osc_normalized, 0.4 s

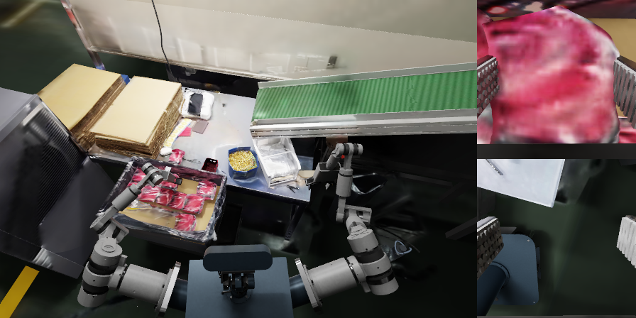R 455 -403 130, 0 3 -100, 1 -100 -3, 81. L 560 341 60, 33 -9 -94, -27 -96 0, 72. Camera -156 -6 1311, 56 -1 -83, -3 -100 -1

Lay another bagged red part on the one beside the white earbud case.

[0.000, 0.000, 0.000, 0.000, 0.000, 0.000, -1.00, 0.001, 0.019, 0.495, 0.003, 0.002, 0.014, -0.64]
